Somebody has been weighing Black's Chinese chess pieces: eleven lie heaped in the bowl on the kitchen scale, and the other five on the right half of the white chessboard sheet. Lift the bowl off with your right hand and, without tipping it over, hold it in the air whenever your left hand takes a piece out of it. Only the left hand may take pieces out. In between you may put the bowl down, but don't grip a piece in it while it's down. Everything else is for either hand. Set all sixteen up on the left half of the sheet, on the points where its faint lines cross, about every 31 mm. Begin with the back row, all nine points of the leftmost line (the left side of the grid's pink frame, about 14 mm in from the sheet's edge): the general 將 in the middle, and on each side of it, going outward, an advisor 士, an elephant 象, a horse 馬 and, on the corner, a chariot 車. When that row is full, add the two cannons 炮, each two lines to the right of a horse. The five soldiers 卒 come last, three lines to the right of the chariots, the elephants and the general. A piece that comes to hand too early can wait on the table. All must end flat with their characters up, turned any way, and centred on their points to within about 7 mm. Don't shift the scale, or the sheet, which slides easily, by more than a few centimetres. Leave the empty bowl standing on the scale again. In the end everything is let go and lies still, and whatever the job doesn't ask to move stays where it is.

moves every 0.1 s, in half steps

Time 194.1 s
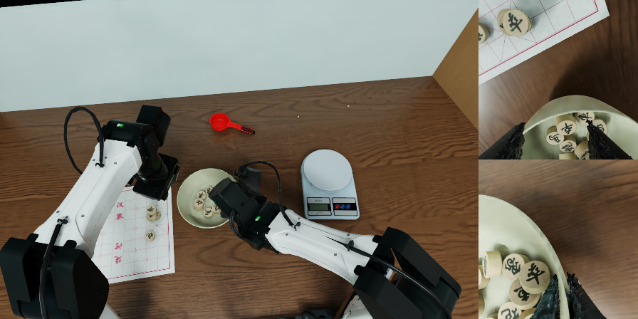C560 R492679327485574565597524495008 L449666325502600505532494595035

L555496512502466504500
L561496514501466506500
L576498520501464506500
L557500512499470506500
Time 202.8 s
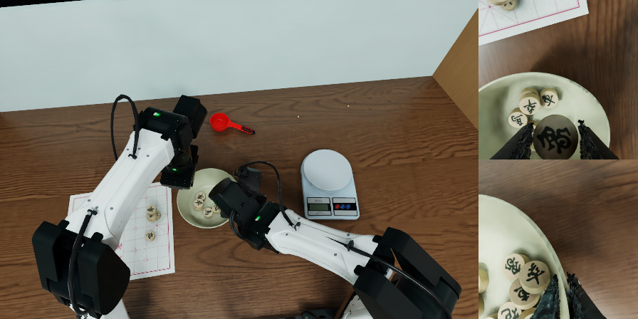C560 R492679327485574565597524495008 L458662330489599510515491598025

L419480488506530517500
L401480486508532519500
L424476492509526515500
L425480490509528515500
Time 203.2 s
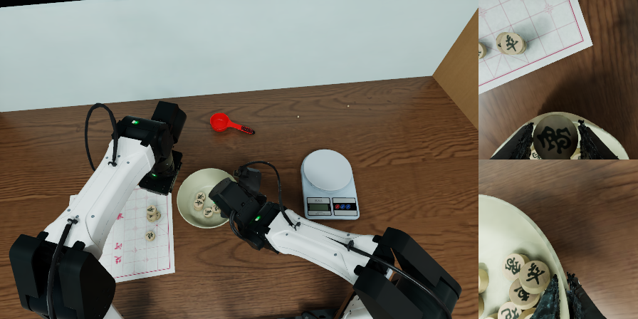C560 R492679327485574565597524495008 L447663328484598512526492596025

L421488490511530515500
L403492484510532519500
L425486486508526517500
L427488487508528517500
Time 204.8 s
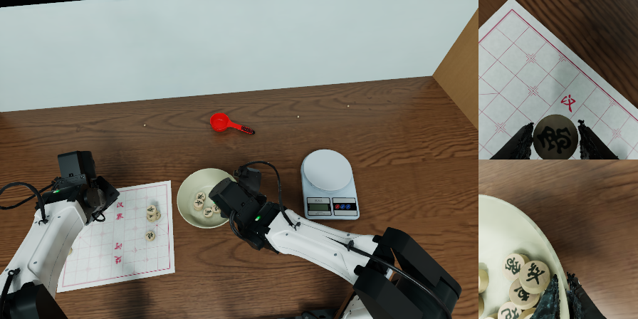C560 R492679327485574565597524495008 L400677323469588537567492574025

L441502490511534513500
L425508486511534515500
L451502487507530513500
L455504491507534513500
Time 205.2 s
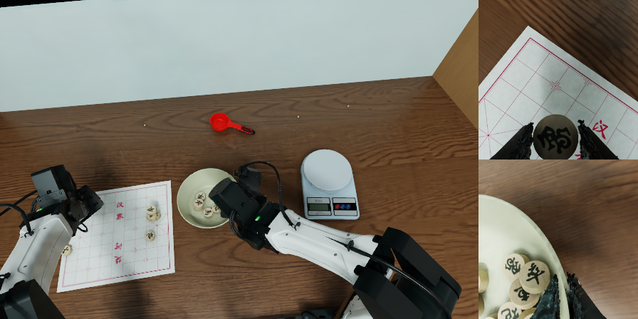C560 R492679327485574565597524495008 L389680321467583544574494566025

L446508495509534513500
L429516489509536515500
L455518489503530510500
L465524490501532510500
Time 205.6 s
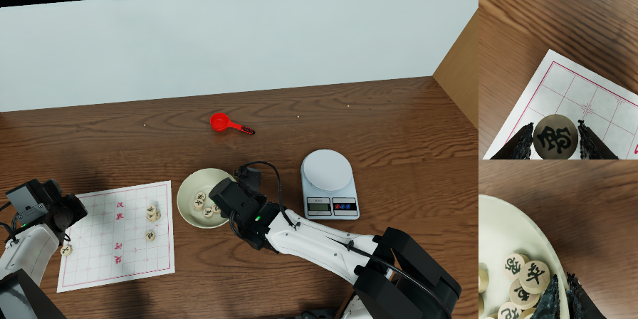C560 R492679327485574565597524495008 L378683320467579551581497558025

L466520497505530511500
L460522494505528511500
L469522493503526506500
L482512498504522504500
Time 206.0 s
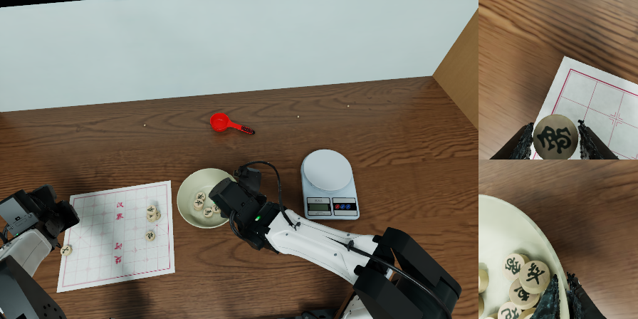C560 R492679327485574565597524495008 L371688319468577555586500550025

L494510499504516504500
L500510502506512503500
L500514500504510500500
L500516498502508500500
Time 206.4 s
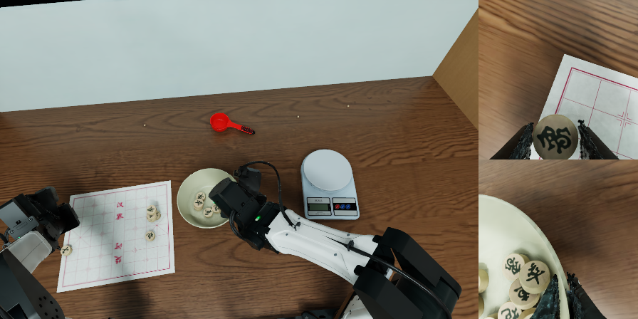C560 R492679327485574565597524495008 L371691319470576557588500547025

L498512498504506500500
L498510498504506500500
L498512496
L498506496
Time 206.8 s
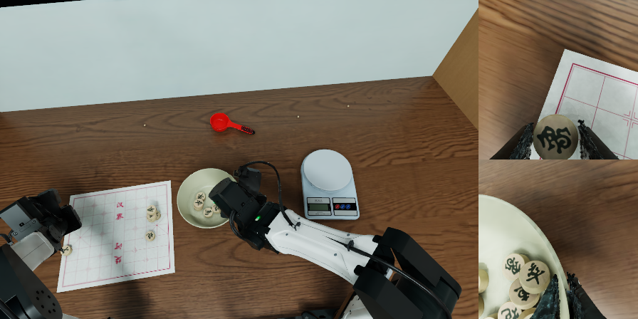C560 R492679327485574565597524495008 L371694319470576557589500546025

hold
L498494500
L498494500
L500494500
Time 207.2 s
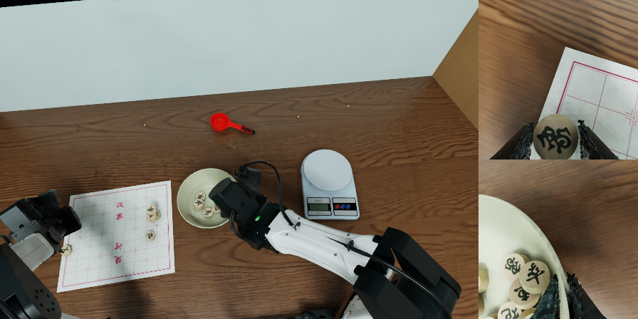C560 R492679327485574565597524495008 L370694319471576558589500545025

L500496500
L500494500
L500494502
L500494500
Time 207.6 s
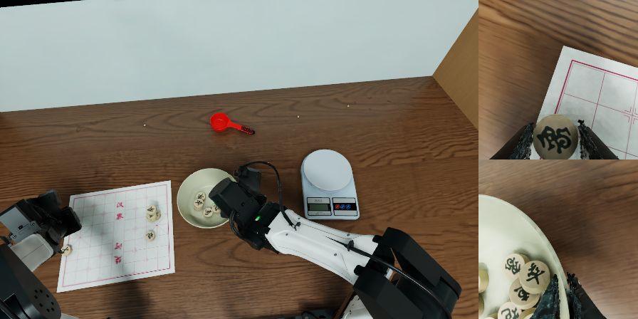C560 R492679327485574565597524495008 L371694319472576559590499544025

L498494502
L498494502
L498494502
L498494502
L498494502
L496504502
L494512503
L496520502
L498528498
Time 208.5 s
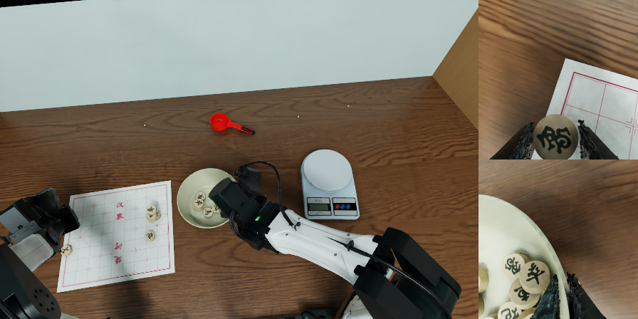C560 R492679327485574565597524495008 L369693320470573561590500544025

L503536494492498495500
L503540492492498495500
L503534494492498495500
L503534492492498495500
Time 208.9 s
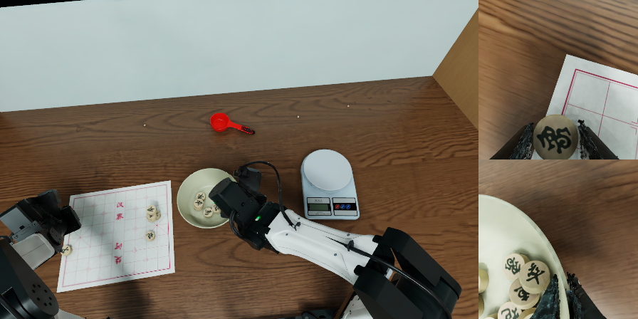C560 R492679327485574565597524495008 L369695320470574561590500544025

L503534492492498495500
L503532494492498495500
L503528494492498495500
L503524494494498497500
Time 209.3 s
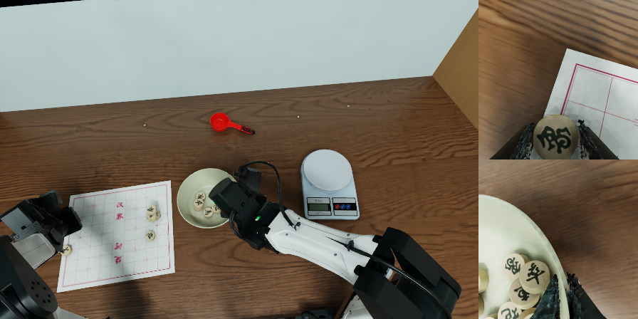C560 R492679327485574565597524495008 L369696320471575560590500544025

L502520496
L503522494494498497500
L503522494494498497500
L503518494
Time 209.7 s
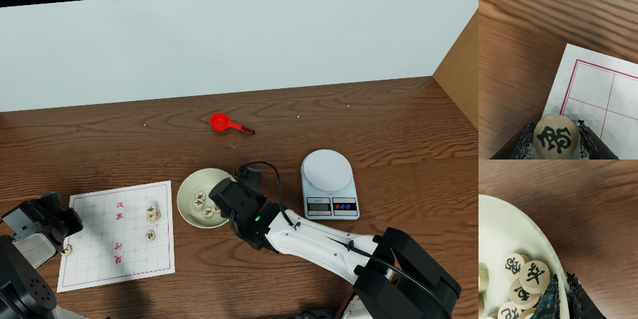C560 R492679327485574565597524495008 L370698320472576559590499544025

L500510498
L500506498
hold
hold
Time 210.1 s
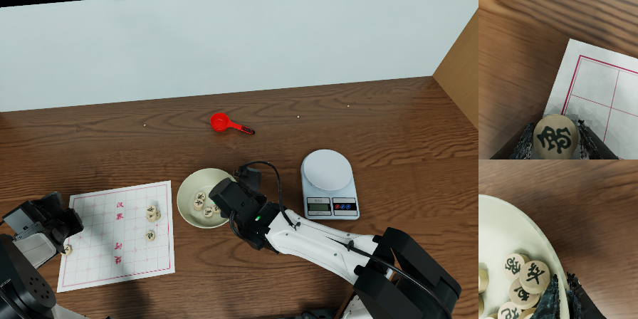C560 R492679327485574565597524495008 L369699319471576558590500545025

hold
hold
L502500500500500498514
L502500500500500498512
L500500500500500500505
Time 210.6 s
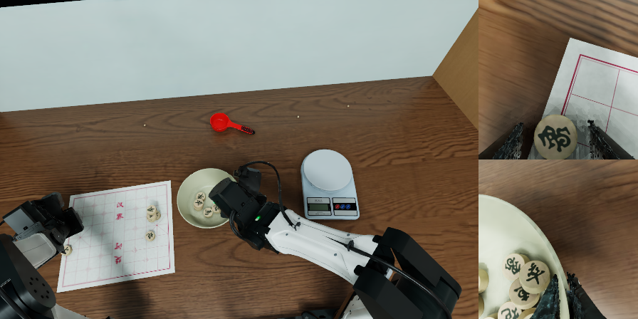C560 R492679327485574565597524495008 L369699319471576558590500545036

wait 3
L497480506504500502500
L493458509509500507500
L489438513513500509500
L486418517517500514500
L512410517511496507500
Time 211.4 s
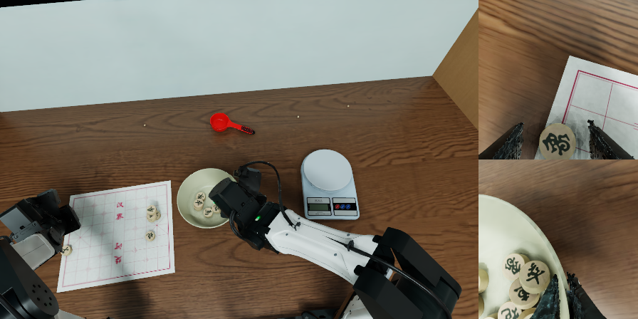C560 R492679327485574565597524495008 L369694320469574560589501545036

L537410516504492500500
L556418520500488498500
L559424528500482500500
L559430528498478500500
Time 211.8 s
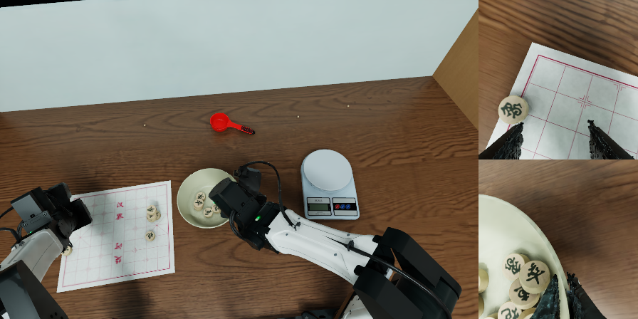C560 R492679327485574565597524495008 L380688320472579555589499546036

L534438524502478500500
L532436525504476500500
L542438524502476498500
L561434528502476498500
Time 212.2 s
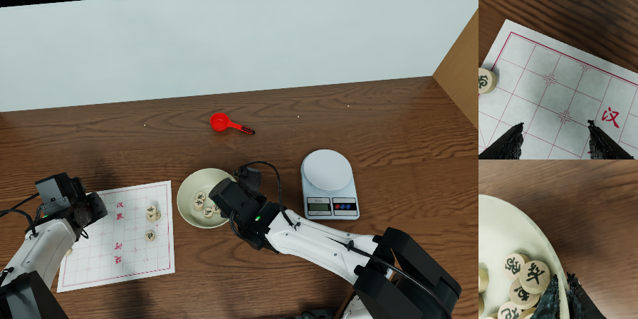C560 R492679327485574565597524495008 L393685321472585545585500553036

L539436528508478501500
L537436528508476501500
L548438523504474498500
L565436529502474496500
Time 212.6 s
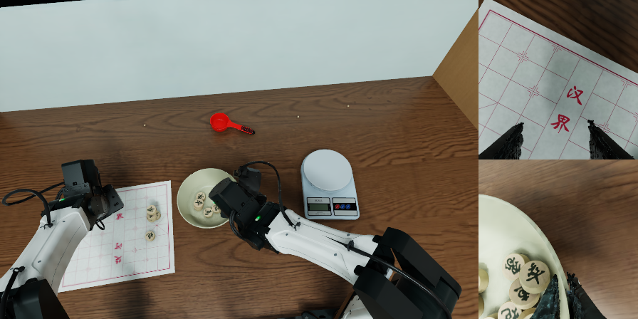C560 R492679327485574565597524495008 L402682321471588538582502558036

L543440528508476497500
L543448528506474497500
L554456522501474494500
L572456527499476492500
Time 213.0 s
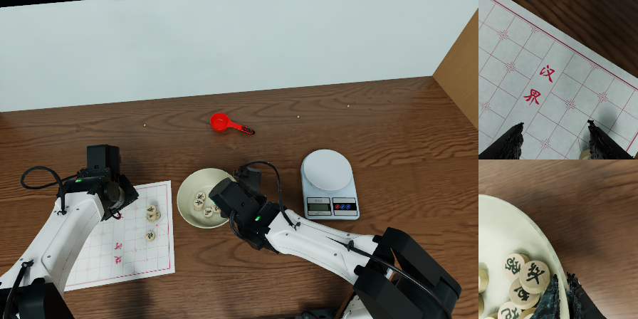C560 R492679327485574565597524495008 L413677323472591531577502564036

L550460527505478494500
L552462527505476494500
L560464522499476494500
L578462526499476490500
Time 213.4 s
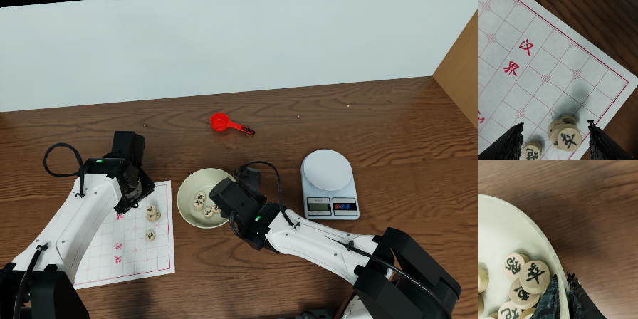C560 R492679327485574565597524495008 L425674325473594522571504570036

L556466526505478492500
L558468524503476490500
L566472521499476490500
L586472527499476486500
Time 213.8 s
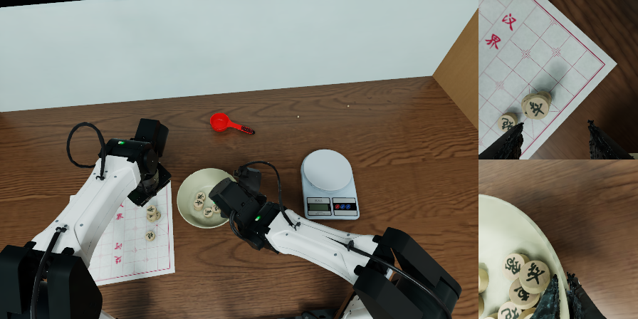C560 R492679327485574565597524495008 L436671327475595516565505576036

L568476523503480486500
L570478521502478484500
L577480516498478484500
L595482520498478482500
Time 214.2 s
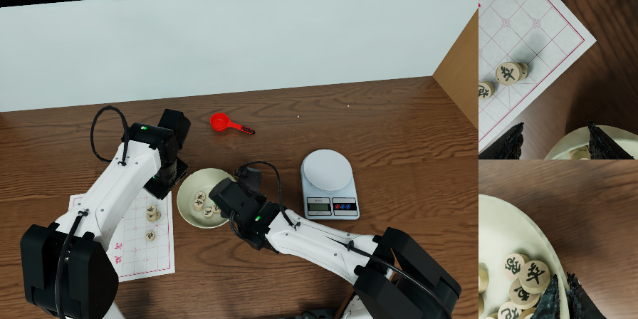C560 R492679327485574565597524495008 L447669329479597510558504581036

L575484516500482484500
L575486516500480482500
L579486514498478482500
L595488516496478479500
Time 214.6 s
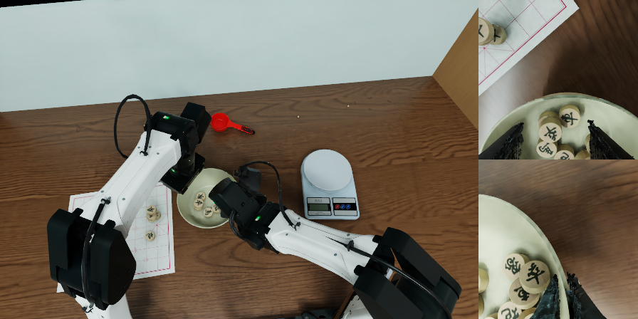C560 R492679327485574565597524495008 L459669330484599506552503585036

L577490512498482482500
L571494509498480482500
L565494509496482483500
L567498509496484483500
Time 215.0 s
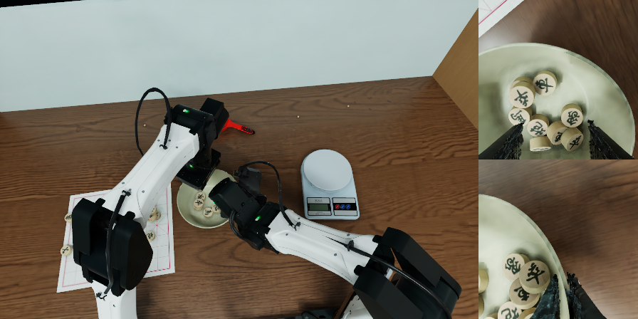C560 R492679327485574565597524495008 L469670332491600502545502589036

L562500506497486486500
L544496502497488490500
L528500503499492492500
L518506504501494494500
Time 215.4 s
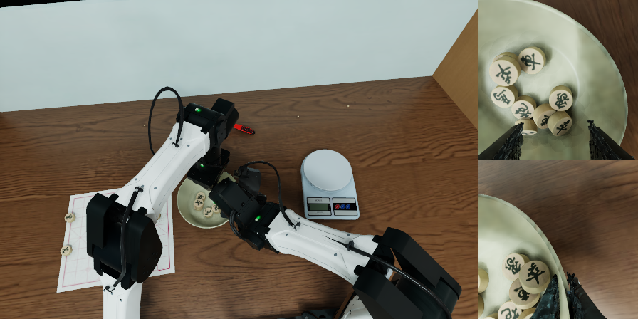C560 R492679327485574565597524495008 L475671332494600500541502591036

L512510503501496494500
L510516499
L507520493
L507520495
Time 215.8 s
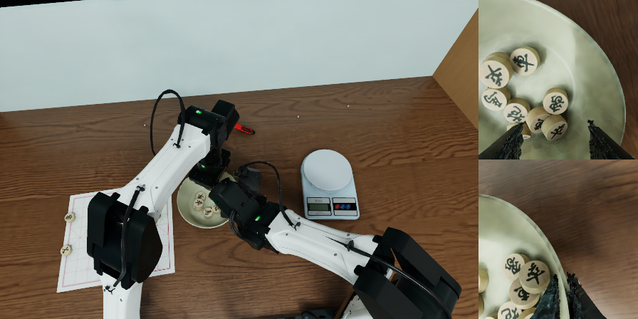C560 R492679327485574565597524495008 L475674333495600501540501591036

L507518495
L507514495
L507510493
L507506495
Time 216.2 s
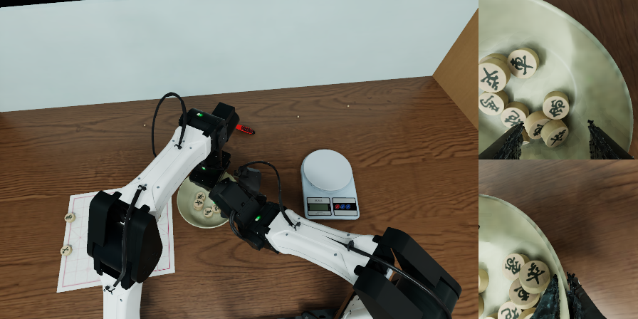C560 R492679327485574565597524495008 L475675333495600501540501592036

L507502495
L507502495
L507502495
L506502497
L504502496
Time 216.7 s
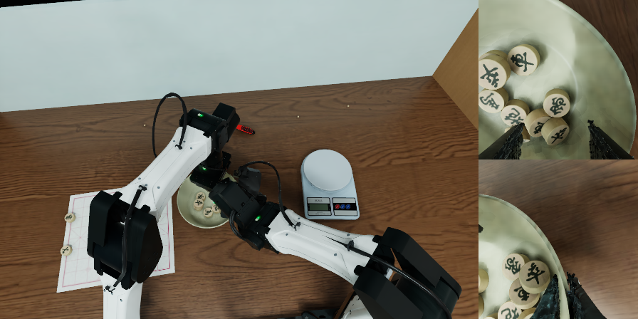C560 R492679327485574565597524495008 L476676333496600500540502592036

hold
hold
hold
hold
L504520498
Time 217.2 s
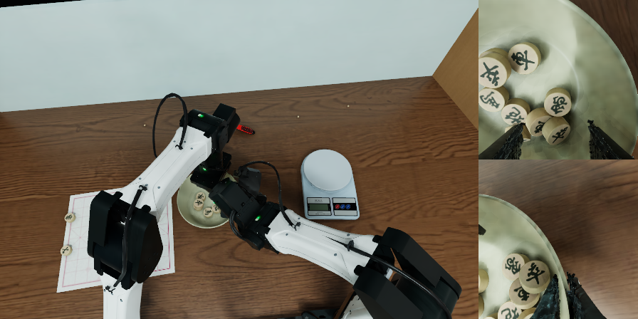C560 R492679327485574565597524495008 L476676332496600500540501592036

L506540499
L503534494
L501532492
L498532496
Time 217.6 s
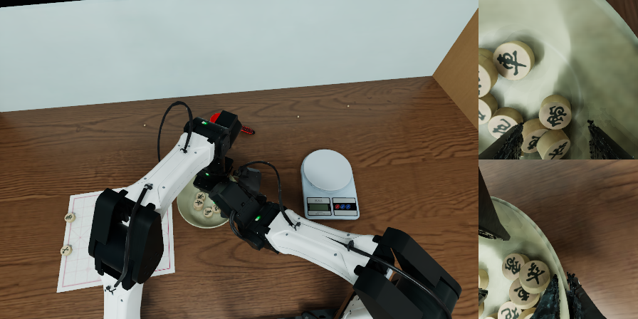C560 R492679327485574565597524495008 L477682332496600501540501592036

L498530496
L498522496
L498518498
L500518500
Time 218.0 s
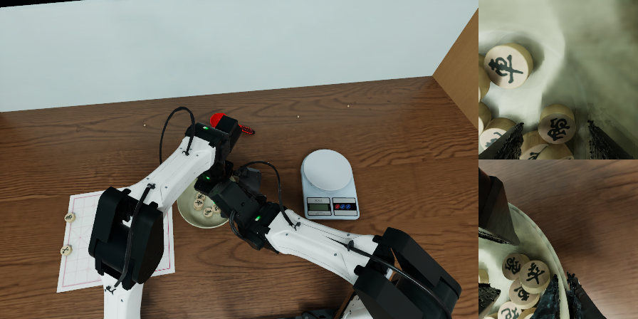C560 R492679327485574565597524495008 L477685332496600501540501592036

L498520500
L500518500
L498514498
L498510498
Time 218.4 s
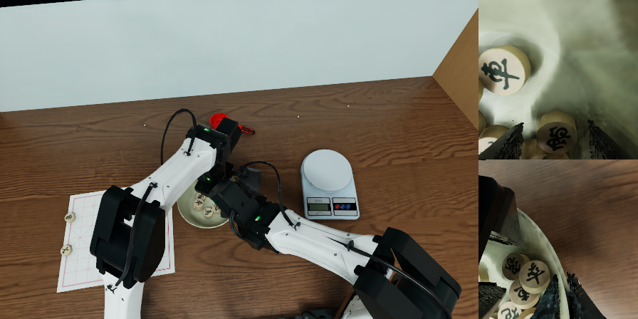C560 R492679327485574565597524495008 L477687332496600500540501592036

L498510500
L500510500
L500510500
L500512500
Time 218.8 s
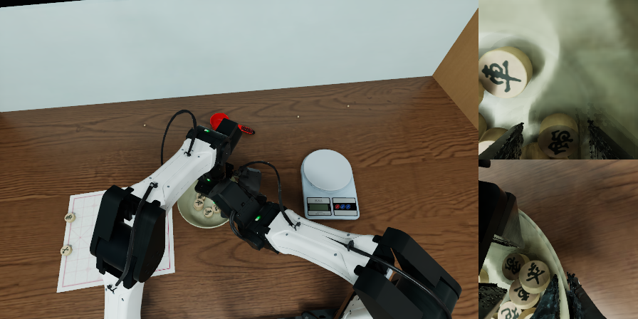C560 R493679327485574565597523495008 L477688332496600500540501592036

L500512500
L498512498
L498512496
L498510496
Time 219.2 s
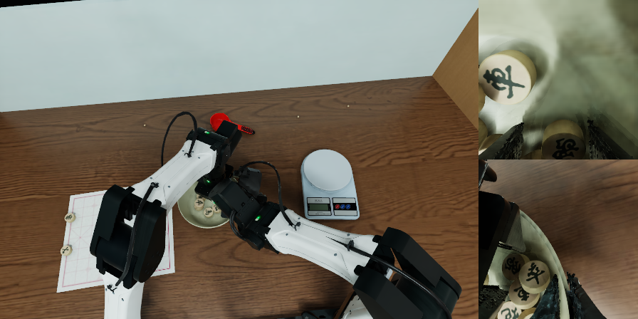C560 R493679327486574566597523495008 L477689331496600500540502592036

L500504500
hold
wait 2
L500500502502500500495
L500500500502500500495
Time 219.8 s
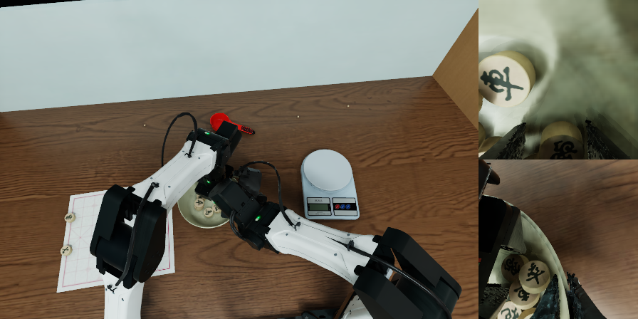C560 R493679327486574566597523495008 L477690331496600500540501592033

L500500498500500500495
L500500498500500500495
L500500498500500500495
L500500498500500500495
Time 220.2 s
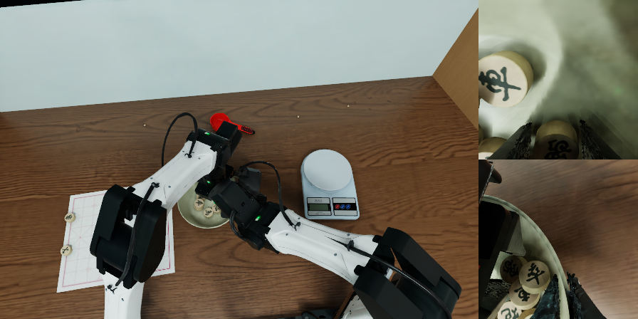C560 R493679327486574565597523495008 L477690331496600500539501592026

L500500498500500500495
L500498498500500500495
L500498500500500500495
L500498500500500500495
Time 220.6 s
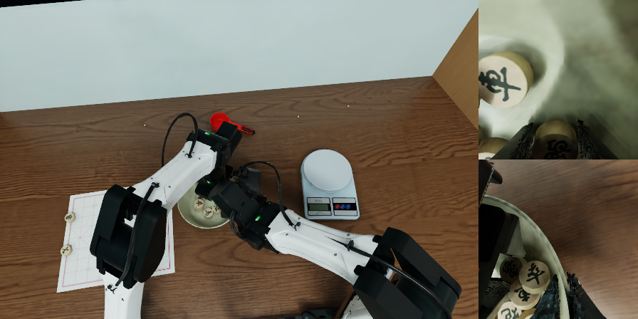C560 R493680327485574565597523495008 L476690331496600500539502592024

L500490500502500498508
L502480502504500498500
L502472502506500497500
L504462504509502495500
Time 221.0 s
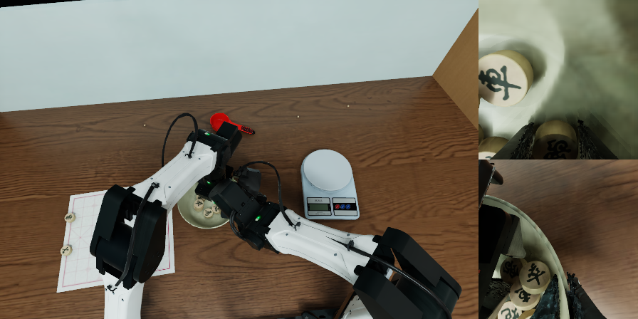C560 R492679327485574565597524495008 L477690331496600500540502592024

L502442504509500495500
L501426506509500495500
L501392508508500497500
L506360519513500495500
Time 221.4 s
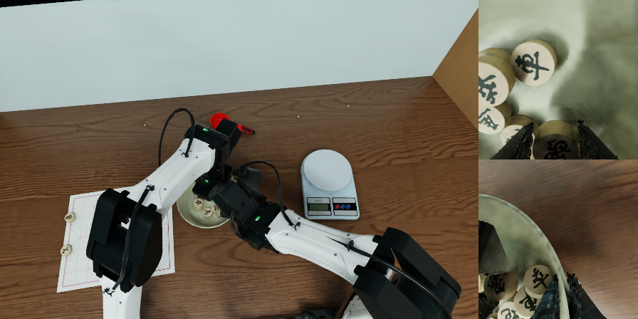C560 R492679327485574565597524495008 L476683328494600497540505592024

L482354514517508492500
L452364501517516492500
L429410487513524495500
L415450489513526495500
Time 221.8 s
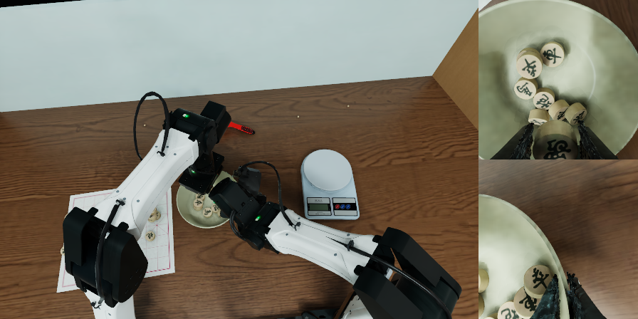C560 R492679327485574565597524495008 L470667326498600502546499589024

L408486479506530499500
L429496483504526500500
L431496483504526500500
L428494481506528501500
